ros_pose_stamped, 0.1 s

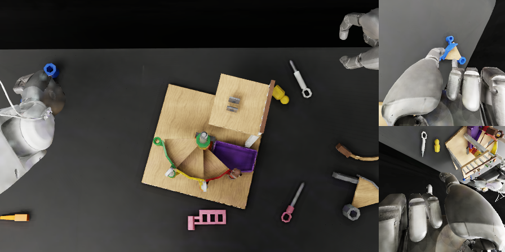R 583 -269 250, 1 26 -97, -100 6 0, 37, tips -51 -71 197, -48 -117 197, -26 -77 96, -8 -80 90, 10 -86 79. L 510 394 78, 20 60 -77, 94 -35 -3, 34, tips -49 74 195, -47 116 195, -25 79 99, -6 81 93, 14 87 84. Camera 260 33 1030, 20 0 -98, 2 -100 0
right_pose: {position: {x: 0.5832, y: -0.2687, z: 0.2504}, orientation: {x: -0.679, y: 0.722, z: 0.091, w: 0.095}}
right_gripper: {position: 0.0368}
right_thumb: {thumb_x: -0.0511, thumb_y: -0.0714, thumb_z: 0.1973}
right_index: {index_x: -0.0476, index_y: -0.1167, index_z: 0.1972}
right_middle: {middle_x: -0.0264, middle_y: -0.0771, middle_z: 0.0957}
right_ring: {ring_x: -0.0083, ring_y: -0.0800, ring_z: 0.0902}
right_little: {little_x: 0.0100, little_y: -0.0862, little_z: 0.0792}
left_pose: {position: {x: 0.5096, y: 0.3944, z: 0.0785}, orientation: {x: -0.776, y: -0.534, z: -0.269, w: 0.201}}
left_gripper: {position: 0.0344}
left_thumb: {thumb_x: -0.0491, thumb_y: 0.0738, thumb_z: 0.1946}
left_index: {index_x: -0.0469, index_y: 0.1164, index_z: 0.1950}
left_middle: {middle_x: -0.0248, middle_y: 0.0795, middle_z: 0.0985}
left_ring: {ring_x: -0.0056, ring_y: 0.0811, ring_z: 0.0931}
left_little: {little_x: 0.0138, little_y: 0.0868, little_z: 0.0836}

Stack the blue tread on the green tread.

right_pose: {position: {x: 0.5832, y: -0.2690, z: 0.2503}, orientation: {x: -0.679, y: 0.722, z: 0.092, w: 0.095}}
right_gripper: {position: 0.0389}
right_thumb: {thumb_x: -0.0508, thumb_y: -0.0721, thumb_z: 0.1971}
right_index: {index_x: -0.0475, index_y: -0.1165, index_z: 0.1971}
right_ring: {ring_x: -0.0083, ring_y: -0.0801, ring_z: 0.0902}
right_little: {little_x: 0.0099, little_y: -0.0863, little_z: 0.0790}
left_pose: {position: {x: 0.5183, y: 0.4035, z: 0.0662}, orientation: {x: -0.769, y: -0.515, z: -0.313, w: 0.213}}
left_gripper: {position: 0.0370}
left_thumb: {thumb_x: -0.0491, thumb_y: 0.0739, thumb_z: 0.1945}
left_index: {index_x: -0.0466, index_y: 0.1156, index_z: 0.1947}
left_middle: {middle_x: -0.0248, middle_y: 0.0794, middle_z: 0.0986}
